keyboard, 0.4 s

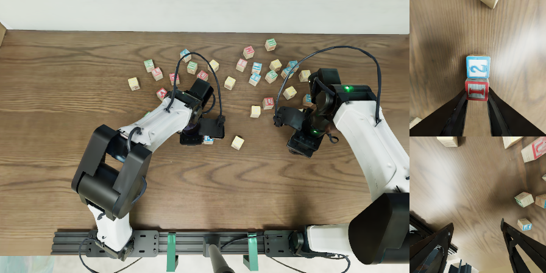R 282 664 220, 0 100 -1, 49 1 87, 79. L -15 757 259, 13 99 1, -1 1 -100, 31. Camera 787, 2 95 32, 100 -2 0

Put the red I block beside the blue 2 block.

L> s1 x31
